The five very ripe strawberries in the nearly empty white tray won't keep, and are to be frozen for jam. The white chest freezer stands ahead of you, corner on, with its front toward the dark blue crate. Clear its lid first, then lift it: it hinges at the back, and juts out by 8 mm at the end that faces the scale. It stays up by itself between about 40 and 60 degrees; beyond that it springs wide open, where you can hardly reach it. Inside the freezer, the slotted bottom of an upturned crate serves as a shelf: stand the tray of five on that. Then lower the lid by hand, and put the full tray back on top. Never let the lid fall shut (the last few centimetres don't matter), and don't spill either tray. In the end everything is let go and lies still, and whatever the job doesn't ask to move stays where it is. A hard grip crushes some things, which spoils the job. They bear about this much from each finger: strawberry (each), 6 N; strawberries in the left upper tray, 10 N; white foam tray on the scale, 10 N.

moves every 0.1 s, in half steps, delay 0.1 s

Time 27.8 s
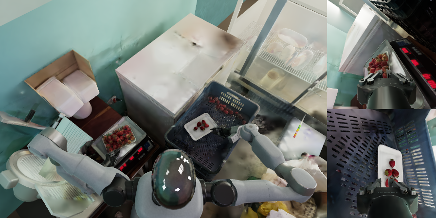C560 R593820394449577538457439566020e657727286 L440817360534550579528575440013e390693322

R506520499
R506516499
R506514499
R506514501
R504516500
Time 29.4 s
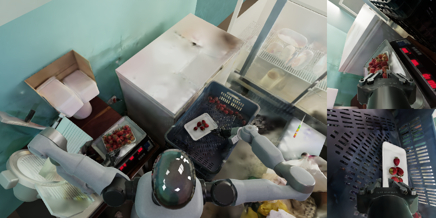C560 R595826394449577537457439567020e657727289 L440817360534550579528575440013e390693322

R487522511
R489522507
R494516503
R496512504
R495512506
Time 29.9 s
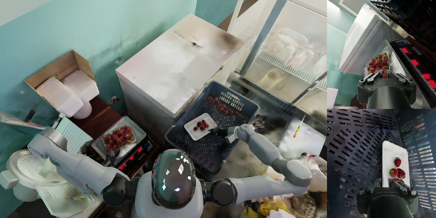C560 R592829396449578537456440567020e657727294 L440817360534550579528575440013e390693322

R495512506
R496512504
R498512504
R498508502
R498506502
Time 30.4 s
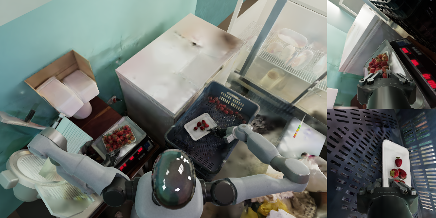C560 R590832397449578537456440567020e656727297 L440817360534550579528575440013e390693322

R500504502500500500493
R500504500500500500493
R500506500500500500491
R498506502500500500495
R498504502
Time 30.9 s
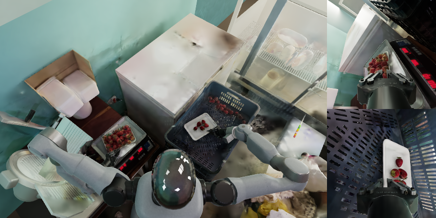C560 R590833397449578537456440567011e656727298 L440817360534550579528575440013e390693322

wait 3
R500498500
R500494500502500502500
R500490500504500504500
R500488500504502504500
R500488498504502504500
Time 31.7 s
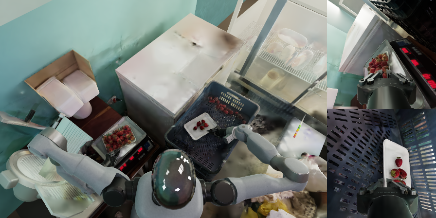C560 R590832398448577538457438566010e656727297 L440817360534550579528575440013e390693322

R500486498504500504500
R500484500504498504500
R500484502506500505500
R500488504
R500494500
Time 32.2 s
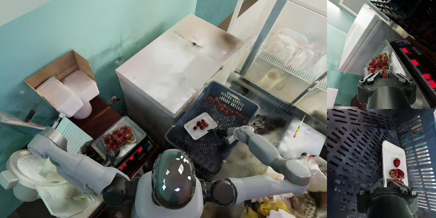C560 R590830397445574540459435564010e657727295 L440817360534550579528575440013e390693322

R498496500
R498496500
R498496500
R500496500
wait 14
R498498502500492500508
R496496504500486500508
R501498510500492498506
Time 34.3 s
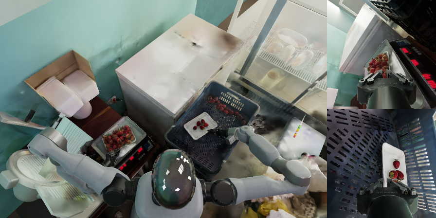C560 R589829397443573538457434562013e657727294 L440817360534550579528575440013e390693322

R503500508
R502502502500500500494
R502502502500500500495
R502502502500500500494
R500502500498500500495
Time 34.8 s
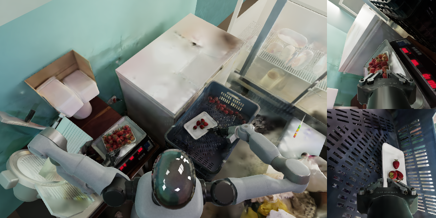C560 R590829398443573537456434561013e656727296 L440817360534550579528575440013e390693322

R500502500498500500495
hold
hold
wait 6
R500496498
R500492496502500500500
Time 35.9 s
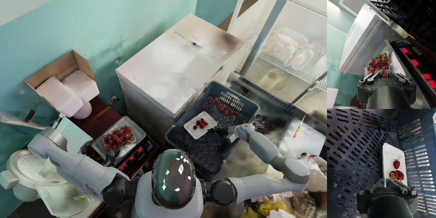C560 R590829398443574537456435562007e656727296 L440817360534550579528575440013e390693322

R502482496504500502500
R504476498506500505500
R502468500507500507500
R502464500507500509500
R502460500509500509500
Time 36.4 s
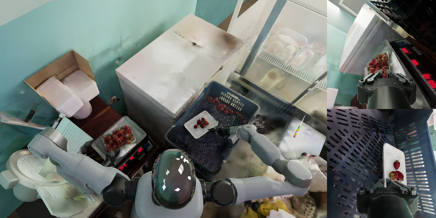C560 R590824397440570538458432560007e657727293 L440817360534550579528575440013e390693322

R502458502509500509500
R502474502505500507500
R502488504
R502496502
hold
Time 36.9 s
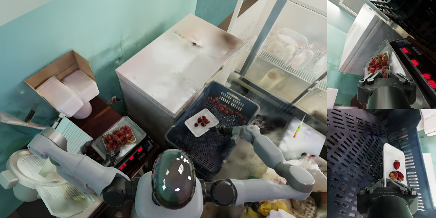C560 R590818397436565541461427556007e657728288 L440817360534550579528575440013e390692322

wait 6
R502480500 L516474524
R502462500500504500500 L534450547
R502450502502506500500 L551446559504504500500
R500452502502506502500 L551460555506506501500
R500468502 L533478535506504503500
R502468500500504500500 L533486535512512505500
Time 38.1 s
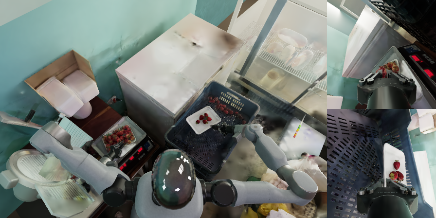C560 R591809398438565544464426557007e658728283 L448809371535549580526576441013e396684324

R504460498500506500500 L542494544517518510500
R502448504502506502500 L545496556521520512500
R502450504500506502500 L547500557519520512500
R501454506500508500500 L545502558519520512500e476544502
R501456510502510500500 L545502558521520510500e478546504
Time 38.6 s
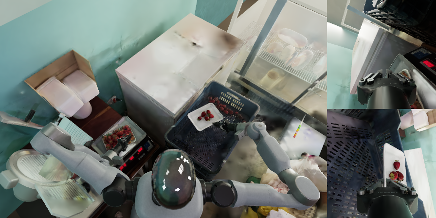C560 R592799398440564547468426560007e658729278 L460807382544541580511586450013e393691325

R497462512502512502500 L543500558521518510500
R497466514500514502500 L543502556519518512500
R497476514500518500500 L545502556519520512500
R497482516500520500500 L545504558521520512500
R493490515500520500500 L545506558521520512500
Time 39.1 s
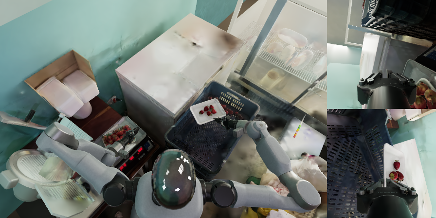C560 R592791402447564556478426563007e657730275 L472807396555531578495594466013e392700331

R492492517500522500500 L545508558521520512500e522528542
R490494517500520500500 L545510558517516512540e522528540
R489496515500518500500 L541514560513512509540
R489496515500514500500 L545514558508506505538
R489498511500512500500 L543518558502502502519
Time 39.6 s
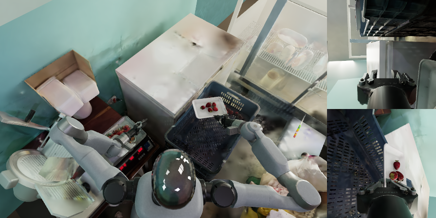C560 R592789407459564565491426566007e657730276 L484810409563526573483597481048e399707342

R493500511500510500500 L545520554500500500508
R491500507500508500500 L543520556
R493502505500506500500 L543524554
R491504505500504500500 L543522556e529536531
R494504503498504500500 L543520556e528534527
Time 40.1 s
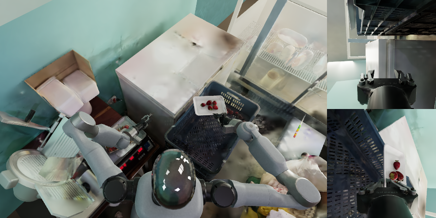C560 R591788410465563569497425566007e658729278 L495815423563526573483597481061e408714352

R494506501498504500500 L543516558
R496504500 L527508537
R496504500 L523506532
R496504500498502500500 L525510534
R496504502 L533504535
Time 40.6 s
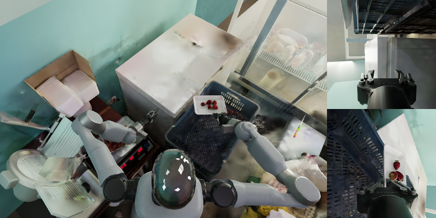C560 R590788411467563570499425567007e658728279 L504818433563526573483597481061e414719357

R496504500 L516502522
R500502500 L512502517
L512504519
R500502502 L516502520
R500502502500502500500 L511502515
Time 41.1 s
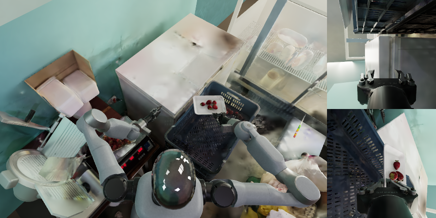C560 R590789411467564570499426567007e658728280 L508819438563526573483597481061e418721360

L511502511
L509502511
L509502511
L507502511e519496510
L509502509e521496510
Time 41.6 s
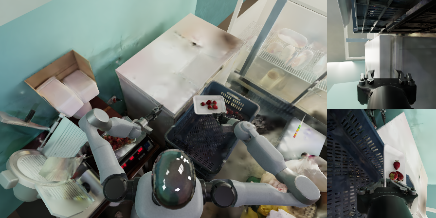C560 R590789411468564570499426567007e658728280 L510819441563526573483597481061e420722361

R500500502 L505500507
L501498506
L500498504
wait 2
L502502504
L504506504
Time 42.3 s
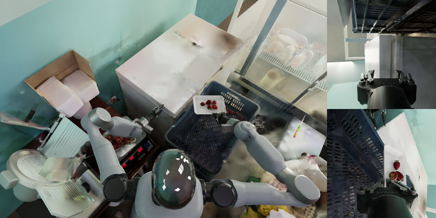C560 R590789411468564570499426567007e658728280 L511819442563526573483597481061e423721362

L504510504
L506512503
L506510505
L506508505
L505504507e517498508
